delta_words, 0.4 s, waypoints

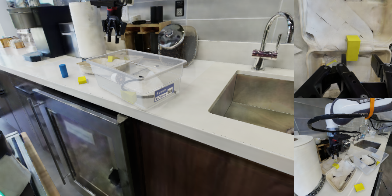R -179 136 920, -18 98 -9, -86 -12 50, 47. Camera 273, -3 46 89, 100 6 0

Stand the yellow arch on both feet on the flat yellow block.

R left 18 down 76 near 10 ccw 2 open 1
